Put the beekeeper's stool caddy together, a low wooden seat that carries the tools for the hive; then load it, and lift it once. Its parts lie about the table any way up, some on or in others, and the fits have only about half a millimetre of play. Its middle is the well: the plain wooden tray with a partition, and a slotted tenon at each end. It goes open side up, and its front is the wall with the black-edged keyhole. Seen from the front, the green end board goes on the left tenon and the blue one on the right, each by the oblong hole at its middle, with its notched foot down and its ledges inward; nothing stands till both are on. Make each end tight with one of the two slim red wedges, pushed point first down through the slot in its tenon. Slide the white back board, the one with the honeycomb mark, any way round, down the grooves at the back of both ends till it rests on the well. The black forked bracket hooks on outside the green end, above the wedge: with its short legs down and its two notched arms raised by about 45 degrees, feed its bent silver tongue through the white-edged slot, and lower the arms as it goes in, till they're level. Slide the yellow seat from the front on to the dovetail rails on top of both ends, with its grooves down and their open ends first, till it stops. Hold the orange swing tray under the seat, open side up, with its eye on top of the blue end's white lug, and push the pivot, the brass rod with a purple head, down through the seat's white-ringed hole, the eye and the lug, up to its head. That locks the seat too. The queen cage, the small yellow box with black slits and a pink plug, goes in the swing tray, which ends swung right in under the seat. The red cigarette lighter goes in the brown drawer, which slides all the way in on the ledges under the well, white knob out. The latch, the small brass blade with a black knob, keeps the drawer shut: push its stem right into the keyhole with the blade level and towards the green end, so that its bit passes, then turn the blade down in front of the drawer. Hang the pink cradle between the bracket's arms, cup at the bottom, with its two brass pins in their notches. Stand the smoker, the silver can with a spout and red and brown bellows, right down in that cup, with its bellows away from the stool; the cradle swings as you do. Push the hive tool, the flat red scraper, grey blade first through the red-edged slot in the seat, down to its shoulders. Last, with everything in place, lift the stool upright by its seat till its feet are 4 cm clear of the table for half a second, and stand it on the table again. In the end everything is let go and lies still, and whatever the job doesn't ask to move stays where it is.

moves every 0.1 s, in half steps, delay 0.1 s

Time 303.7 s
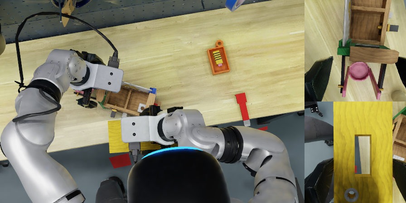C581 R495723268452587497493500600070e554692259 L472732295526596494481499402080e455660263

L500516498
L502518496
L502518496
L502520496
L502520496
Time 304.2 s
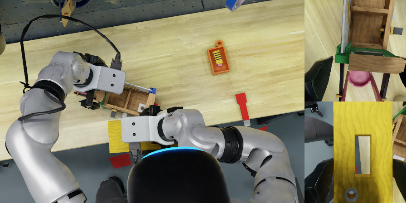C581 R495723268452587497493500600070e554692259 L473735295526596494481499402080e456662264

L502518496
L499516492
L497514488
L497514486
L493512479496496498500
